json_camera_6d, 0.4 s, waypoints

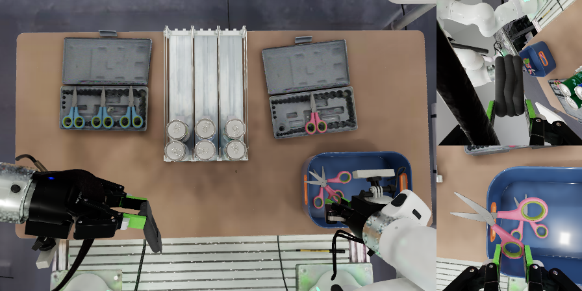R 293 144 723, -13 -12 98, 99 -4 13, 34. L -137 117 510, 93 22 30, -19 -41 89, 43. Camera 856, 3 -5 -100
{"right": {"position": [0.293, 0.144, 0.723], "rotation": [-0.026, -0.991, -0.129, 0.991, -0.043, 0.128], "gripper": 0.034}, "left": {"position": [-0.137, 0.117, 0.510], "rotation": [-0.319, 0.886, 0.338, -0.188, -0.408, 0.893], "gripper": 0.043}}

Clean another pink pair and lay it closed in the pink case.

{"right": {"position": [0.188, 0.134, 0.686], "rotation": [-0.264, -0.919, -0.293, 0.942, -0.311, 0.129], "gripper": 0.000}, "left": {"position": [-0.132, 0.115, 0.511], "rotation": [-0.320, 0.886, 0.337, -0.188, -0.408, 0.893], "gripper": 0.002}}
